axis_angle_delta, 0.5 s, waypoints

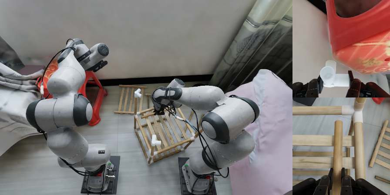R 370 -49 292, -16 38 -91, 93 37 -1, 18. L 662 467 548, 47 58 -67, -77 64 2, 48. Camera -170 26 1345, 54 0 -84, 2 -100 2

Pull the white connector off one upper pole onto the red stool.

right position: 0.0 0.1 -0.3; rotation: 0.01 -0.99 0.12 0.6; gripper: 3.0
left position: 0.3 6.7 -0.3; rotation: -0.33 0.10 0.94 6.1; gripper: 0.8
